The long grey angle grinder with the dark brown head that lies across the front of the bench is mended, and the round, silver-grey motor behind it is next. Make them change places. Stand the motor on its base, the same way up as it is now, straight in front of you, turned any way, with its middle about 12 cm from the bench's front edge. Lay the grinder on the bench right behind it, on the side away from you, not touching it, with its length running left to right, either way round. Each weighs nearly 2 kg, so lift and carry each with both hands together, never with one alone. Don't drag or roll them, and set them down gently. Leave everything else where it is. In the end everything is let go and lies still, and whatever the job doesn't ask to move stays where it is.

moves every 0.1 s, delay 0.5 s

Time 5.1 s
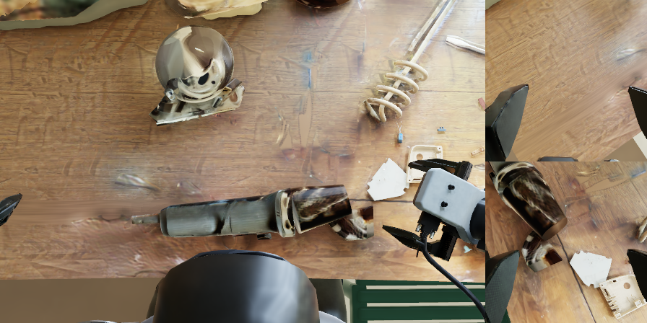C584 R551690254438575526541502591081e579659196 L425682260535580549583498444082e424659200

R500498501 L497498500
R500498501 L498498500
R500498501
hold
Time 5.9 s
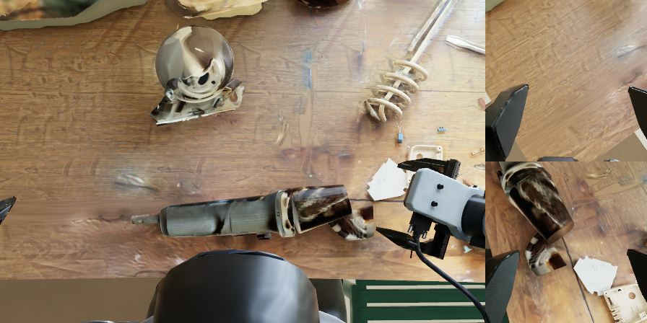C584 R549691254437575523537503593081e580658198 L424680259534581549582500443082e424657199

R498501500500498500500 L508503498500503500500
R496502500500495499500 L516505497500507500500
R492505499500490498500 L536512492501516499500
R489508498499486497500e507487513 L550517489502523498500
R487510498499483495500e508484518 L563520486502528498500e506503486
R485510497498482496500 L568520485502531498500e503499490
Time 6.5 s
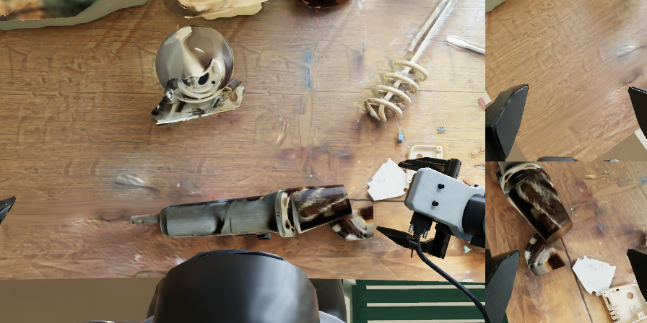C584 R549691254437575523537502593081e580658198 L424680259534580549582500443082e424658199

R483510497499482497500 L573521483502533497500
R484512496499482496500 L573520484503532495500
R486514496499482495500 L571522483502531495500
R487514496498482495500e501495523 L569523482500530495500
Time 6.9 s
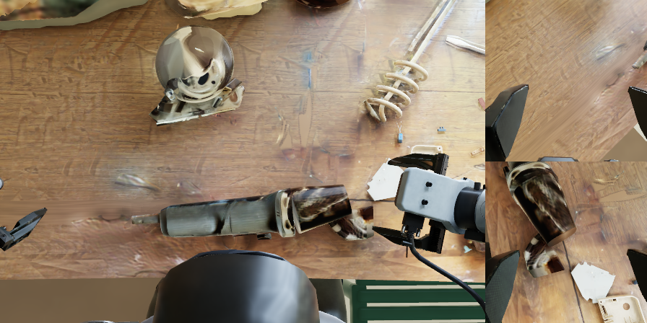C584 R546692255438577515524500597081e581656201 L436684256543579543571500429082e425660197

R489517495498485496500e500497520 L560525483499525496500
R490520494498488496500 L551526484498521497500e495500532
R491519494498493498500 L534523486498513498500e497500523
R494515497499495498500 L523518488498509498500
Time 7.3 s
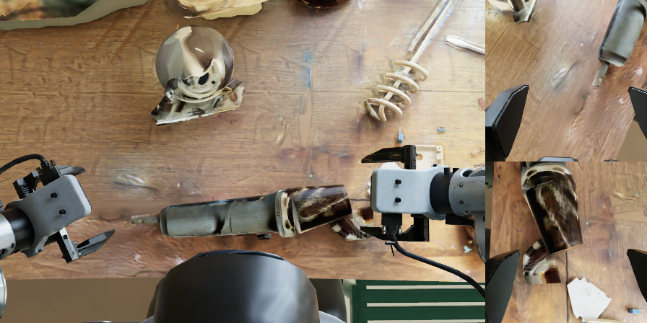C584 R540694255439579503503498600081e583654209 L459691252558577527541501409082e425661197

R498510498 L512510492498503498500
R500505500 L506504496
R500502500 L503501497
L503500498
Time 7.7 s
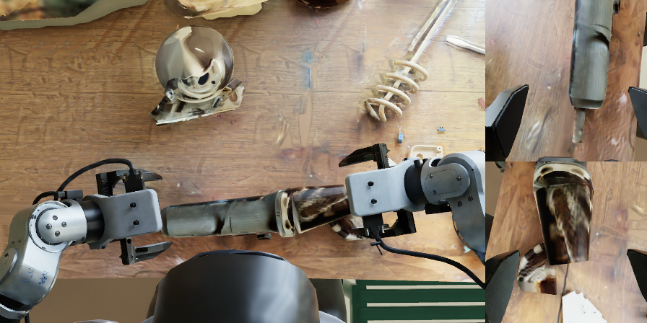C584 R536699254443582492485499599081e583653216 L478698249565575510514502401082e424662206

L503500498
L503500498
L502500499
hold
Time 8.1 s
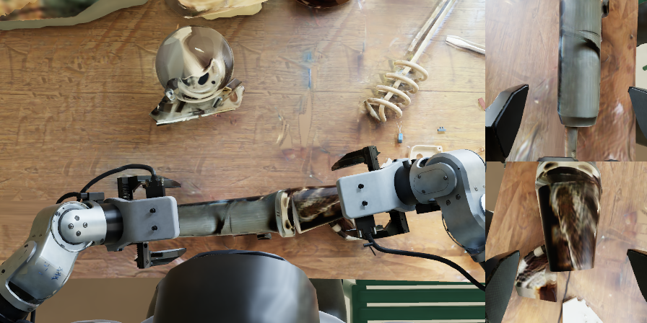C584 R535701253444582489482500598081e582655217 L482702247567574506509500400082e423662209

hold
hold
hold
R498504499 L502503500
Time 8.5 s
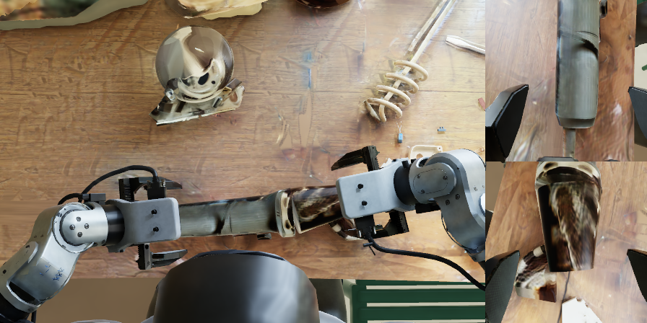C584 R535701253444583489482500598081e582655217 L482702246567574506509500400082e424662209

R496507499 L505506500
R492514499 L511513501
R488520499 L515519500
R486524497 L517524499
R486526496 L517526497497499501500
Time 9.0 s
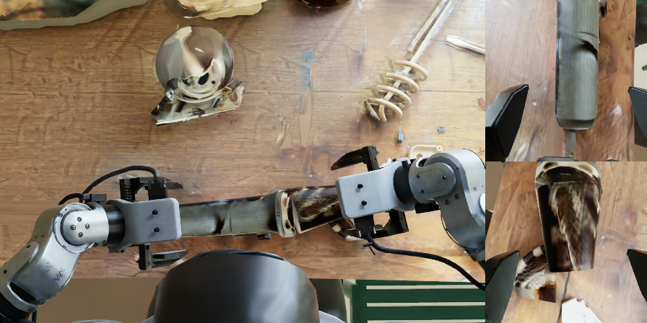C584 R535702253445583489482500598081e582656217 L482702246567574506509500400082e424663209

R489522496 L514523497497500502500
R491518497 L510520497
R494512497 L506514497
R496508498 L503509498
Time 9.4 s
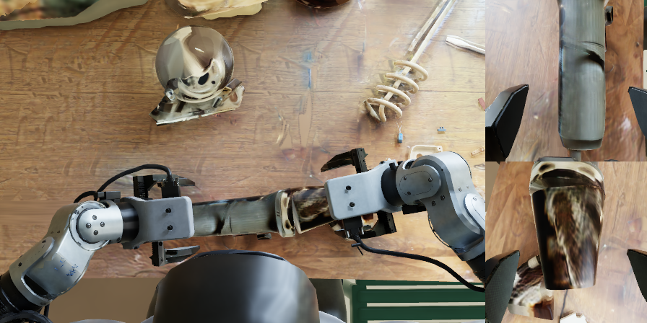C584 R531706253444582490481500598081e581659218 L487705247568573507508502400082e425666212

R498504499500499500494 L501504499500500501486
R499502499500499500494 L500502500500499500486
L500501500500499500491
hold
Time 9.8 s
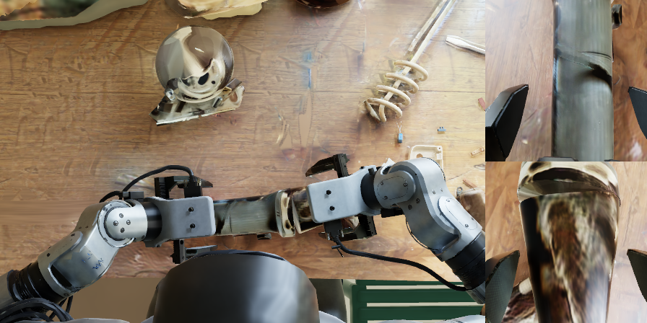C584 R527713252444582489482500598081e578664219 L492712247567574505508500400082e428672215

hold
hold
hold
R499499500501500500460 L500500500500500500460
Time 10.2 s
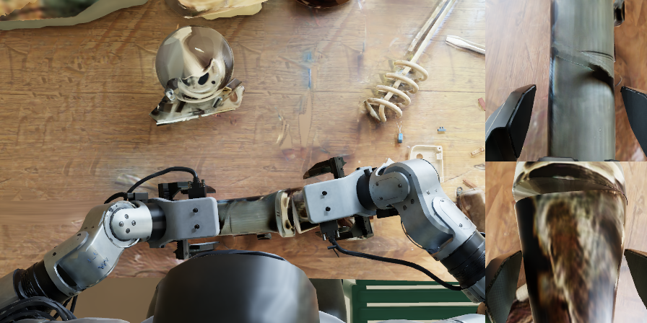C584 R526715252445583489481500598077e578665219 L493713247567574505508500400069e429673216

R499499500501500500460 L500500500500500500460
R500500500500500500460 L500500500500500500460
R500500501501501501460 L500500500500500500460
R500500501501501501460 L500500500500500500460
R500500501501500500460 L500500500500500500460
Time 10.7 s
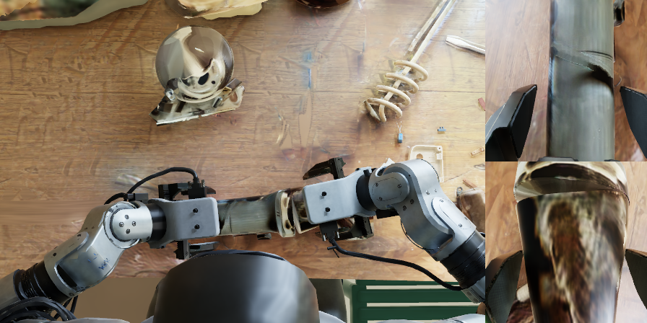C584 R526715252445583489481500598070e578665219 L493713247567574505509500400061e429673215

hold
hold
hold
hold
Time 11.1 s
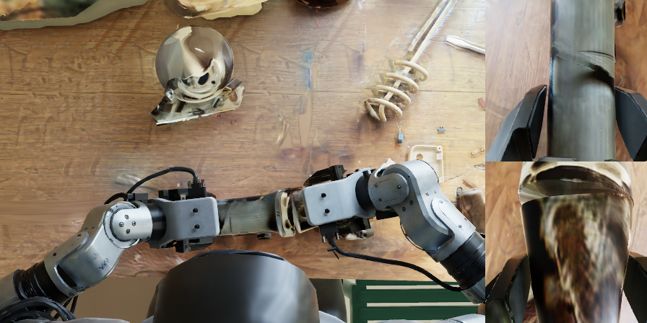C584 R526715251445583489481500598059e578665219 L493713247567574506509500400051e429673215

R500497501 L500497500
R500494502 L500494500
R500486504 L500487503
R501479506 L500480506
R501479508 L501479507
R501483507 L500483506
R501490504 L500490504
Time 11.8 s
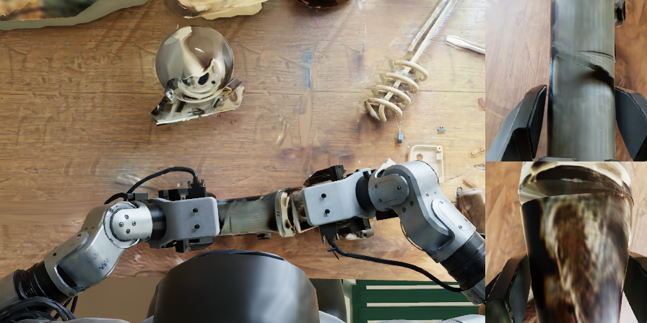C584 R526715251445583489481500598059e578665219 L493713247566574506509500400051e429673216

R501493504 L501493503
R501495503 L501495503
R502496503 L501496503
R502496502 L501496502
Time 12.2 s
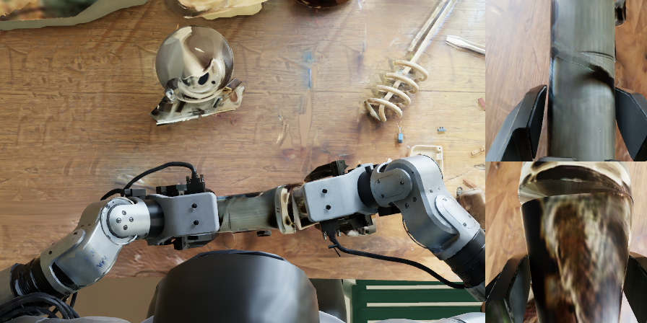C584 R526710253445583489481500598059e579663220 L493709248566575506509499400051e429673218

R502496502 L501496502
R501497502 L501497502
R501499501 L501498501
hold
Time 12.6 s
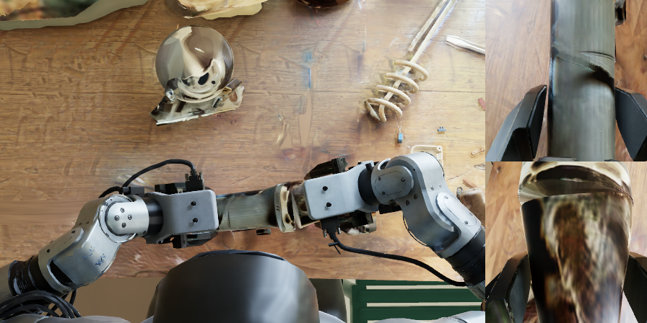C584 R526709253445583489481501598059e579663221 L492708248566575505510499400051e429673218

hold
hold
R495498501 L494498500
R488497502 L488496501
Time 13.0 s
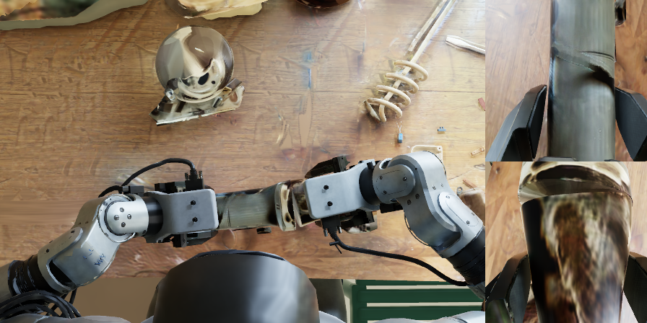C584 R526708254445583490481500598059e579663221 L493707249566575506510500400051e429672218

R473495503499499500490 L472494502500500500490
R461495503 L461493502499499500490
R451496505499498499490 L451492505500498499490
R449498506 L449491507500498499490
R447501507501498499490 L446493508501498499490
R446503508501498499490 L445494508502497499490
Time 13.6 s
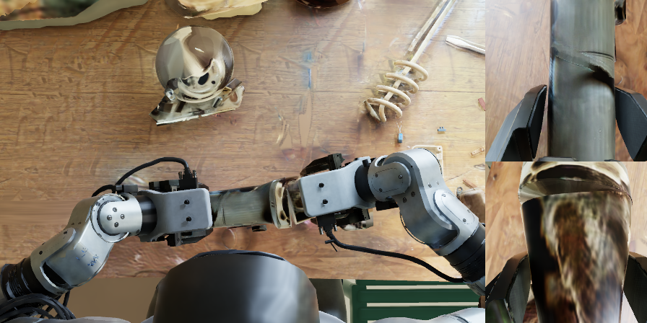C584 R523707255444582489480499598059e577664224 L490706250566575507510501401051e427670216

R445504509501496499490 L444496507502495498490
R445504509502495498490 L444496506502494499490
R445505509502494499490 L445497504502493499490
R445506509502493499490 L445498502502492499490
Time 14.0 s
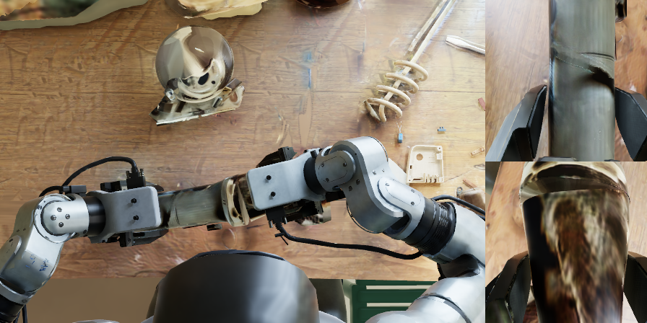C584 R506704256444582485477502597059e567669236 L473705250565575507513499401051e424661206

R446509509501492499490 L446501501502492499490
R447511509502492499490 L448504501502492499490e497497508
R455513508502494499490 L455507500502493499490e496496512
R462515506501495499490 L462508499501494498490
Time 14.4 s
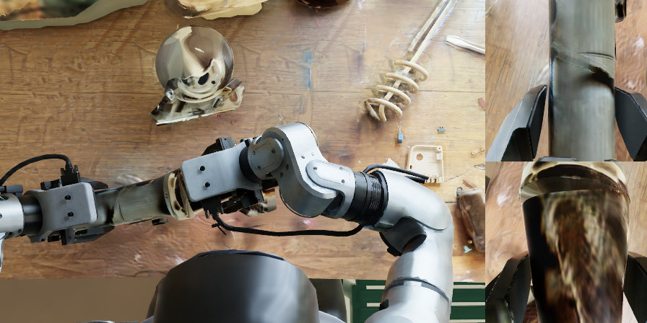C584 R487704259445582483472501596059e550670247 L454705251565575511518498402051e424659200

R475515504501496499490 L475510499501495498490
R483515503501497499490 L483510499501496499490
R491514501 L492510499
R495513501 L494510499e499498508
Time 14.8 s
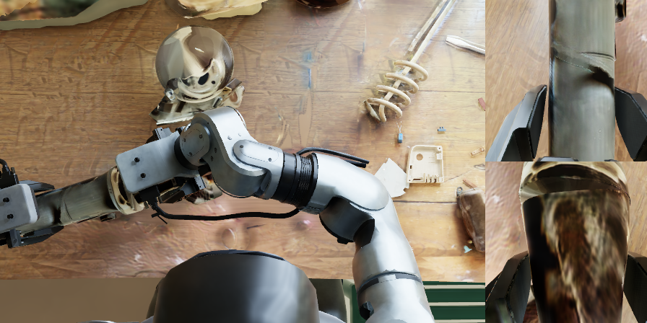C584 R468706261447582478463501593059e533668251 L436706250563576517527499404051e424660201

R497510500 L497508500e498496508
R497509499 L497507499
R497507498 L498505499
R497505499 L497505498
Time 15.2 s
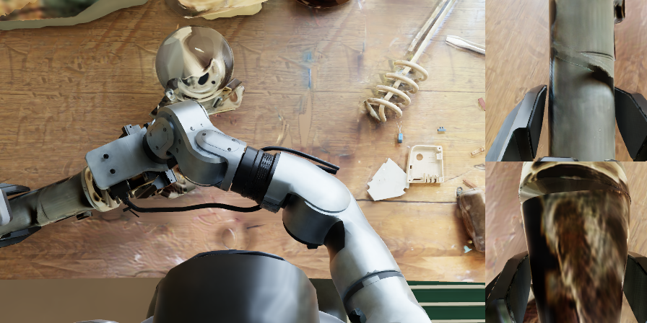C584 R460711262449582475459502591059e523665250 L428710250564575520531499405051e424662205

R497502498 L497504497
R497501497 L497504496e499496502
R497501497 L497504496e498496502
R496501497 L497504496
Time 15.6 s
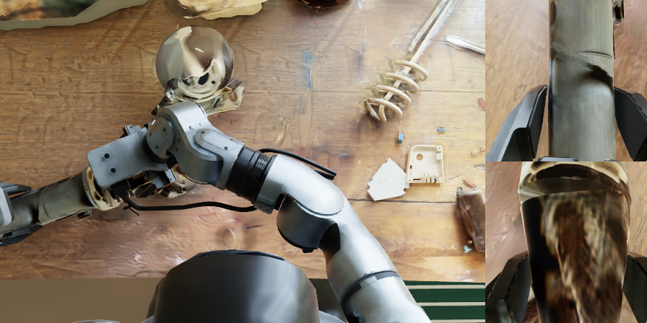C584 R460714263449582475460502592059e521666249 L428713251564574520530500405051e424662207

R496501496 L497504495498498499490
R497501497 L497504495497498500490
R497501497 L498503496
R498501497 L499503497
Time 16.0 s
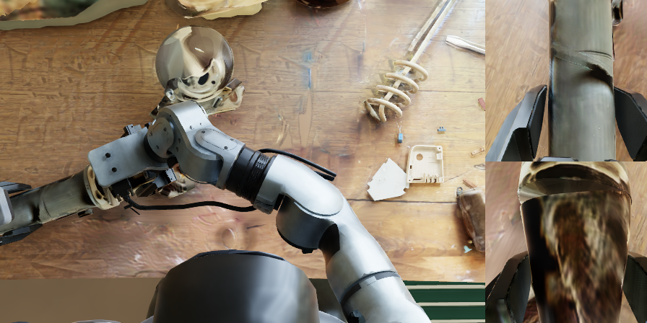C584 R460715263449582476460502592059e521666249 L428713251564574521530501404051e423662208

R498501497 L499502497
R498501497 L498502497
R498501497 L499502498
R498501497 L499502498
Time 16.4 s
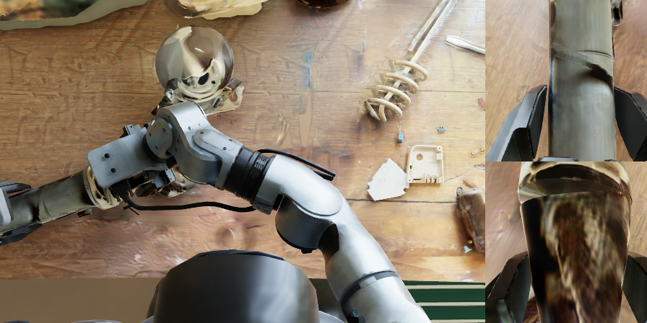C584 R460715263449583477460501592059e521666249 L428713251564573522530502405051e423662209

R498501497 L500502498
R498501497
R498501497
R498501497500499501524 L500501499500499500527
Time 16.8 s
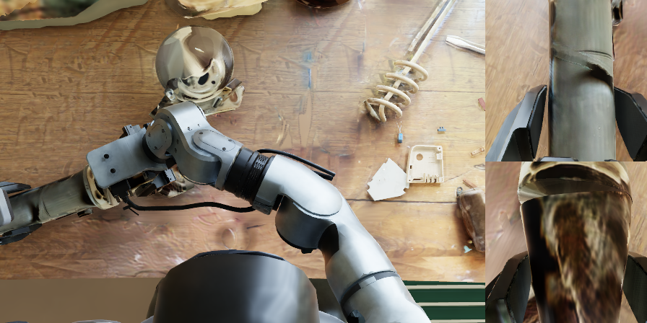C584 R460715263449583477460501592059e521666249 L428713251564574522530502405051e423661208

R498501497500499501524 L500501499500499500527
R498500497500499501521 L500499500501501500523
R501500499499500500505 L500495506504502500506
L500496505503502500500
R502501501 L500497503
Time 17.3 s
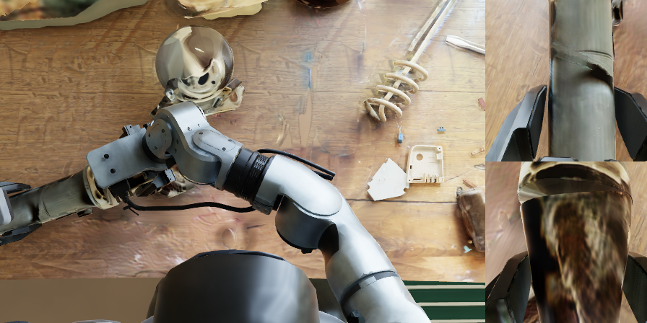C584 R460715263449583477460501592060e521666249 L428713251564574521531501405052e423661208

R502500501 L500498502
hold
hold
hold
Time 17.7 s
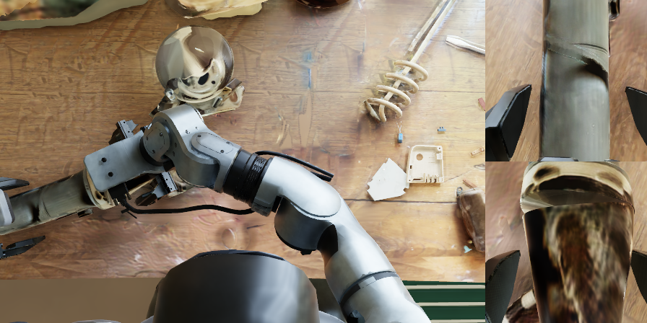C584 R458715263448583477459499591081e520666249 L428714250564574520531498405077e423661208

hold
R502495501 L501494501501500499500
R505490502 L501489501501500498500
R510477504 L504476502502499494500
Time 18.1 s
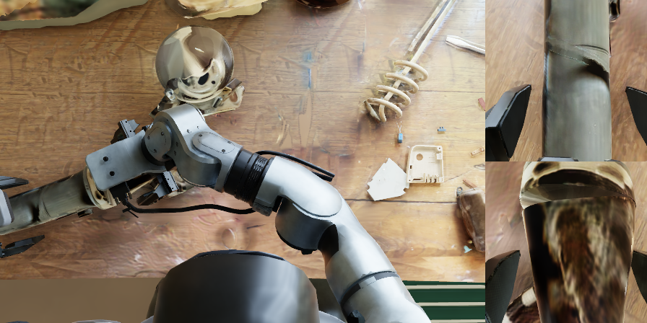C584 R459715263449583477459500591081e521666249 L428714250564574520531499405077e423661208

R515468506 L506466503503499492500
R524461506499504503493 L513462512504500490500
R532460505498508506493 L519462521504501489500e495478507
R545462505497516511477 L529470535504501489488e497485516
R553464504496520514481 L536478541502500489488
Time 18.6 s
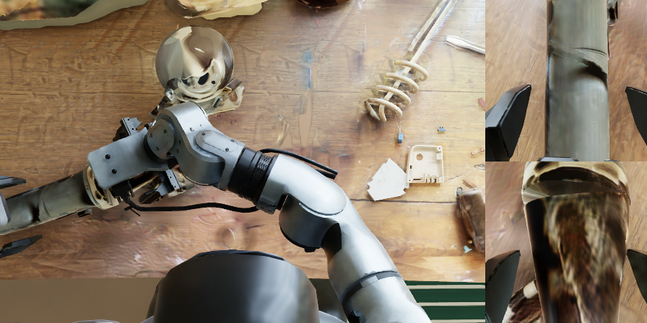C584 R460713264449583477460500591081e523666250 L427712250565573521531500405077e423660208

R559471513497523517472 L542490546501499489484
R557477521499523518481 L541497546499500491491
R556487534501523517473 L541506545497501494488
R554492543503522517482 L540513543495501496492
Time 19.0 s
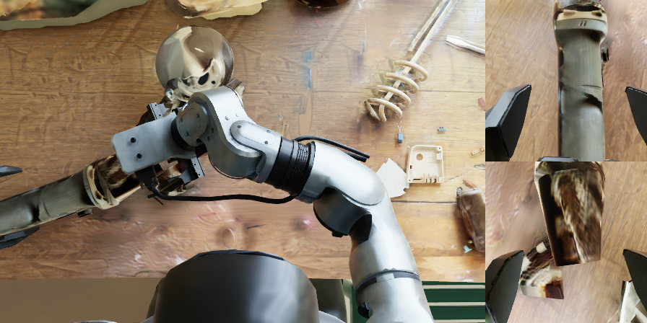C584 R471702267445581481467500594071e535666252 L431699255572566523530501405075e422654208

R542499550504521515478 L534518538495500498489
R532505552504519513487 L530520535496500499493
R516510551504516511488 L524521530497500500492
R507514550503514509494 L521520528
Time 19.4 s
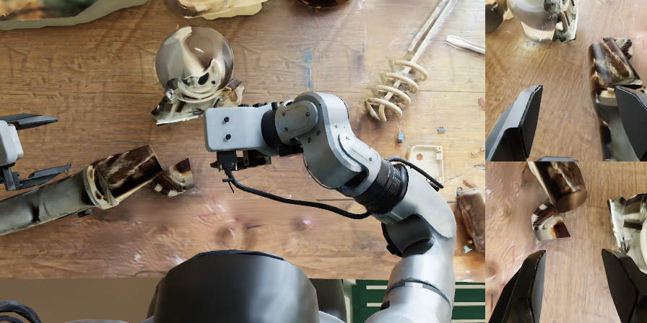C584 R493696272429570494495503600037e555671244 L446692274580553526529504404057e422656218

R501512539503511506491 L514517519
R503511529502508503495 L510512513
R503506515501505501500 L505507506
R502502508 L504502504
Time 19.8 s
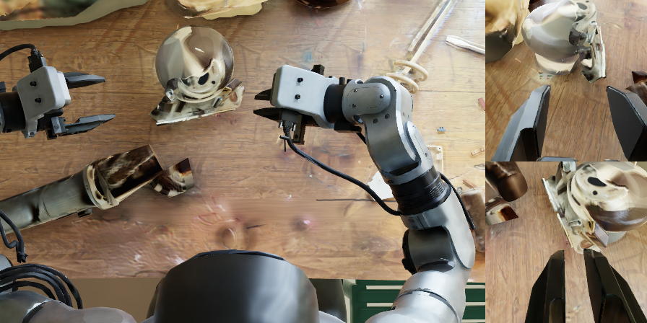C584 R506697288419557514518502598011e560673239 L459695288584549524528501404044e428664231

R501499503 L502500502
R500498502 L504498502
R500498502 L504498501
R500498502 L504498501
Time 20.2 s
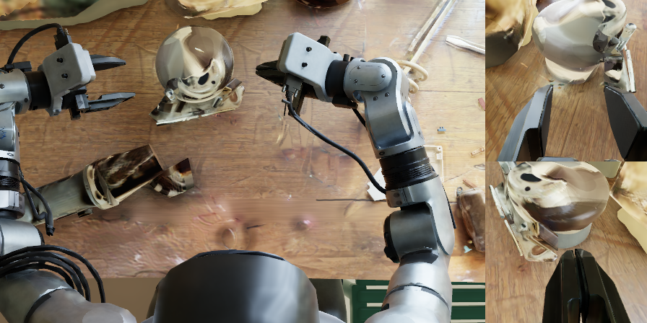C584 R506701300417551525530502595000e555673242 L464700295583550524529498404041e434667239

R500498501 L503499501
L502499501
hold
hold
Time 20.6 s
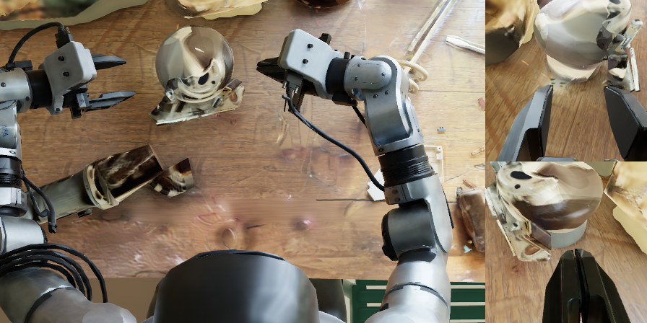C584 R507702301418551526531502595000e554673243 L463701296583550524529498404041e435667240

hold
R498503501 L503502501
R496505502 L505505502
R490512504 L511511504500501500500
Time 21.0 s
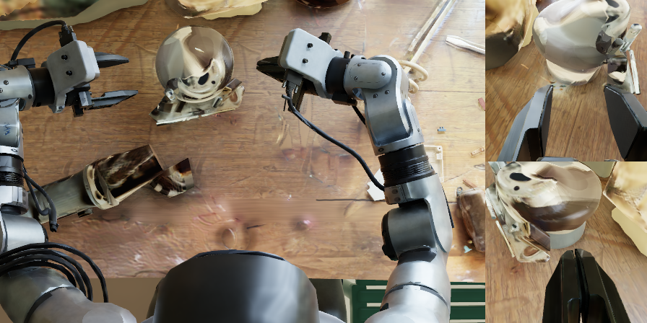C584 R507701301418550526531501595000e554673243 L464701296583550524528499404041e435667240

R484518505 L514516505
R481520505 L516518506500501500500
R483520504 L515518505
R486516503 L513513505
R487512502 L511509503
R489507501 L509504503
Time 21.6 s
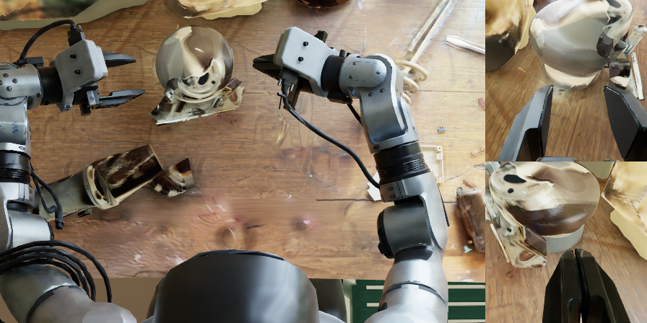C584 R504703302418550527532501595000e552673244 L468703297584550522527499404041e437668242

R490505499 L509502502
R492503498 L507501502
R493501498 L507499502
R493500498 L505498502
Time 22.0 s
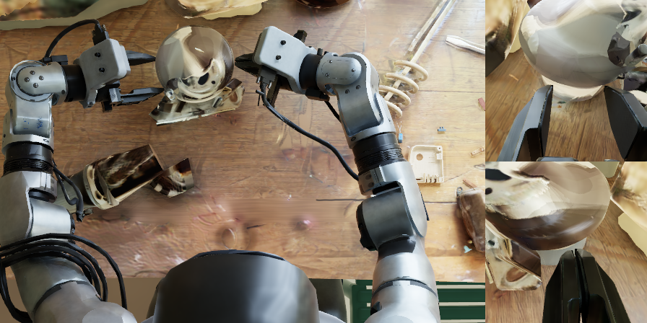C584 R499708304418550527532501595000e547672247 L473708298584550522526499403041e442670245

R494500498 L504497502
R494499497 L504497502
R494499497 L504497502
R494499497 L504497502
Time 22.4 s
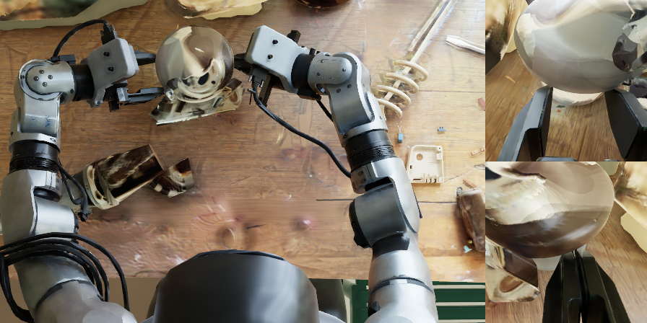C584 R497710305419551528533501594000e545672247 L475709299583551521526498403041e442671245

R495499498 L503497502
R496498498 L503497502
R496498499 L503497501
R496498499 L502497501
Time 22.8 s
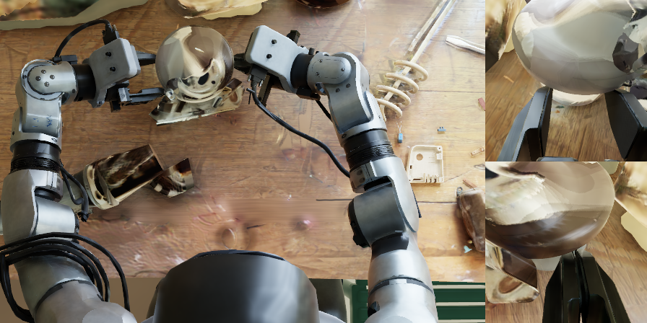C584 R497710305419551528533501594000e544672248 L475709299583552521526498404041e443671245

R497498499 L502497501
R498497500 L502497500
R498497500 L502497500
R498497500 L502497500
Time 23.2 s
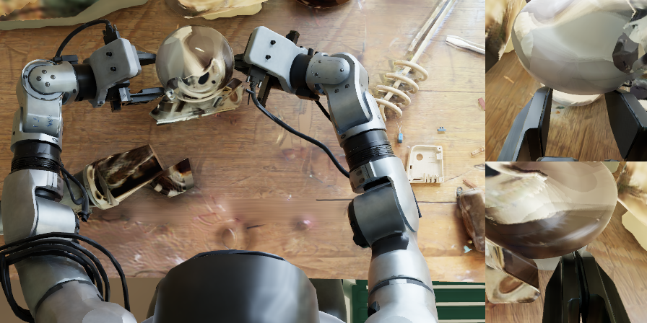C584 R497710305419552527533501595000e544672248 L475709299583552522526498404041e443671245

R498498501 L502498501
R498498501 L501498501
R498498501 L501498500
R498498501 L501498500
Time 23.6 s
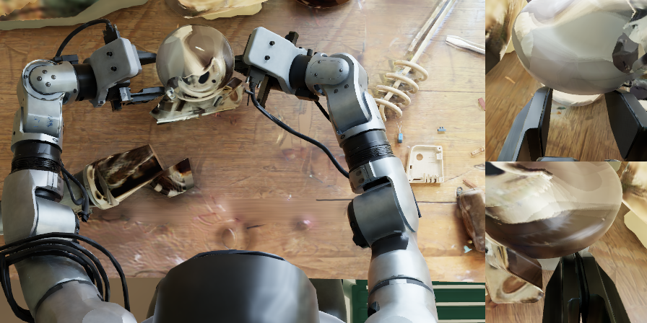C584 R497710304419552527532501595000e544672248 L475709299583551522527498404041e443671245

R498498500 L501498500
R499498500
R499498500
R498498500
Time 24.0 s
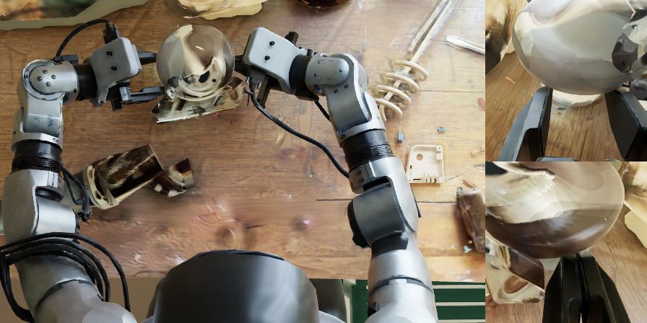C584 R496710304419552527532501595000e544672248 L475709299583551522527498404041e443671245

R499498501
R499498501
R499497500 L501497500
R498495500 L501496500
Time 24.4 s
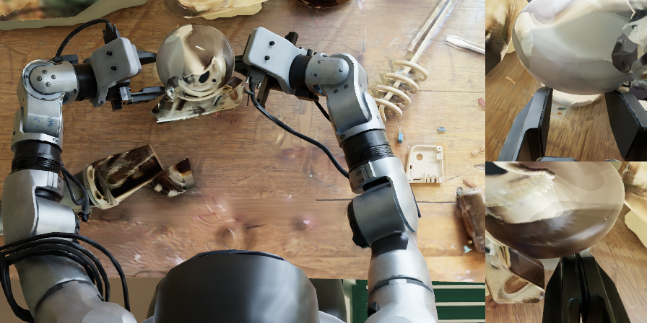C584 R496711304419552527532501595000e544672248 L475709299583551523527498404041e443671245

R498489499 L502491498
R498483497 L502486497
R497476496 L502480495
R495471495503498502500 L504477495
R493473496503498503500 L504480495
R492476497503497503500 L506485496
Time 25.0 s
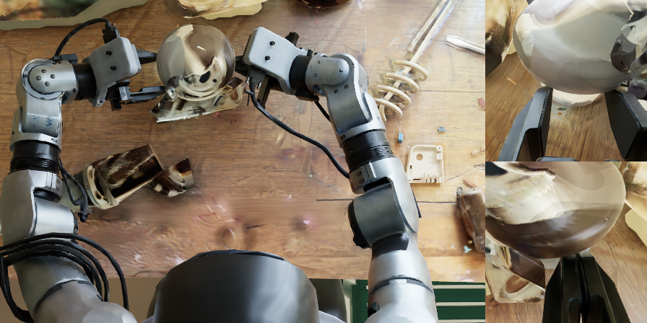C584 R497710304419553527533502594000e545672247 L475709299583551522527499404041e442671244

R492484498502497503500 L505492497
R495493498 L504496498
R498505495 L503499499
R502512494495501499500 L500503500
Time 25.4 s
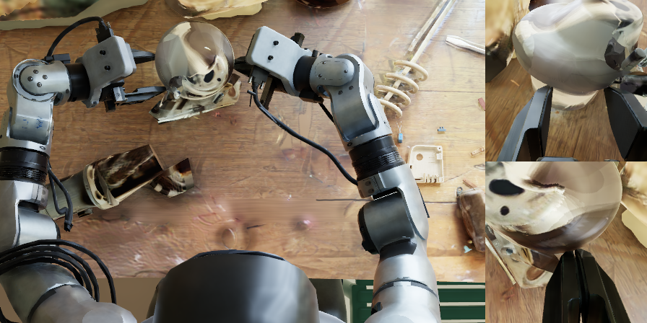C584 R498706303421555528534502594000e548673246 L474703298582552523528499404041e437669241

R505515493494501498500 L497505501
R507517494493502497500 L496505501
R507517494493502497500 L496505501
R507517494493502497500 L496505500
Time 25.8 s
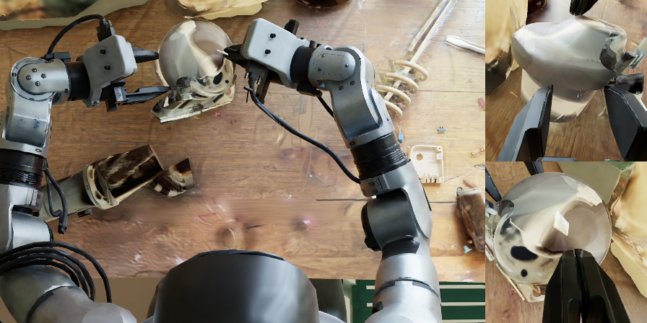C584 R495697304417548529531496595000e548672246 L476699297584550522525500403041e436668241

R507516494494501497500 L496505500
R507516494494501497500 L497504500
R507516494494501497500 L497504500
R507516494494501497500 L497504500
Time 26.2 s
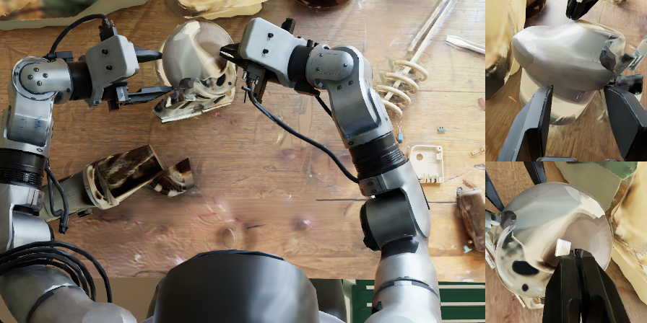C584 R494696304417547529531496595000e548672246 L477699297584549521525500403041e436668241

R507515495495501497500 L497504500
R507515495495501497500 L497503500
R506514495495501497500 L498503500
R506513495495501497500 L498503500
